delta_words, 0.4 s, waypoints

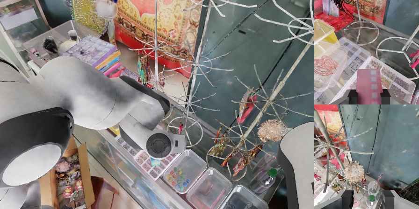R 376 427 233, 15 76 63, 97 0 -23, 34. L 13 758 418, 2 85 53, 100 2 -7, 23. Camera 888, 0 78 62, 100 0 0

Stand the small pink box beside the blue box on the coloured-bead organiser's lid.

R right 2 up 13 away 3 tipaway 0 open 1 L right 12 down 30 away 9 tipaway 1 tipright 1 close 3
